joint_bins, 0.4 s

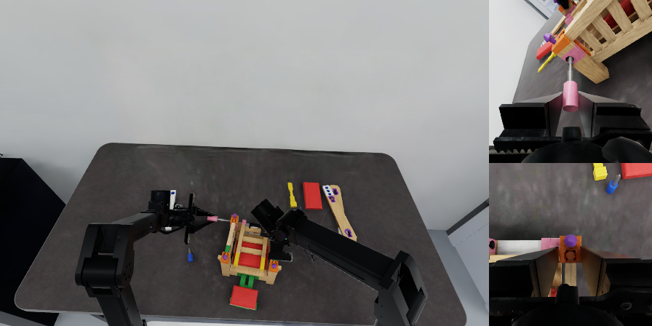R joints 45 104 81 -47 25 -131, 346 -64 112, 50 -7 -87, -13 -99 0, 24. L joints 2 108 56 -6 65 -76, 383 160 83, 25 -90 -36, -71 9 -70, 17. Camera -55 41 886, 66 1 -75, 4 -100 2

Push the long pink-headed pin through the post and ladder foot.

128 128 128 128 128 128 0 122 127 124 140 125 117 0
